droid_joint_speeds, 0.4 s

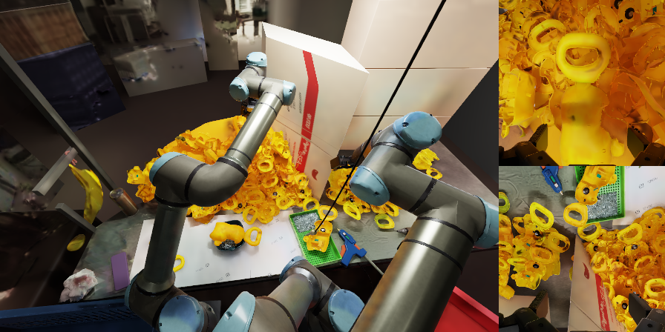R joints 45 -127 110 -96 -71 -40, 376 -301 424, 49 -1 -87, 0 100 -1, 88. L joints 61 -50 34 -82 -86 -13, 754 -12 354, 15 0 -99, 27 96 4, 87. Camera -91 29 943, 69 0 -73, -2 -100 -2

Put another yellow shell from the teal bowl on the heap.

[0.00, 0.00, 0.00, 0.00, 0.00, 0.00, 0.00, 0.00, 0.00, -0.01, 0.01, 0.00, 0.00, 0.00]
